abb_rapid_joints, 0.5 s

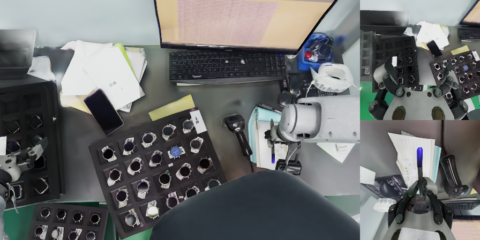R joints 49 -34 -82 -119 -113 -39 -11, 283 -335 71, 0 0 -100, 40 91 0, 8. L joints 79 -54 -111 -124 38 -6 -75, 463 346 323, 79 -22 -57, -26 -96 0, 121. Camera 188 28 1002, 27 -10 -96, -33 -94 0
T_ROB_R: MoveAbsJ [48.8,-34.5,-82.0,-119.3,-112.8,-38.6,-11.3], vmax, fine, tool0;
T_ROB_R: g_MoveTo 8.4;
T_ROB_L: MoveAbsJ [78.7,-54.0,-111.1,-124.1,37.9,-5.9,-75.5], vmax, fine, tool0;
T_ROB_L: g_MoveTo 120.6;

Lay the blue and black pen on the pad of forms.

T_ROB_R: MoveAbsJ [45.3,-37.5,-82.4,-117.9,-113.4,-34.8,-10.2], vmax, fine, tool0;
T_ROB_R: g_MoveTo 0.0;
